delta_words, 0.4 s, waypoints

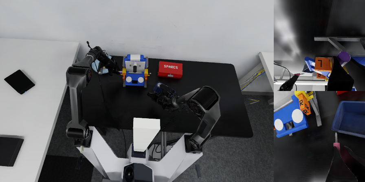R 132 885 430, -19 76 62, 90 39 -21, 11. L -117 877 612, 53 85 -2, 4 0 100, 20. Camera 988, 2 89 46, 100 -2 0

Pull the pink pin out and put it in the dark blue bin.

R right 6 down 32 near 12 tipaway 8 ccw 14 tipright 15 close 7 L tipaway 0 close 12
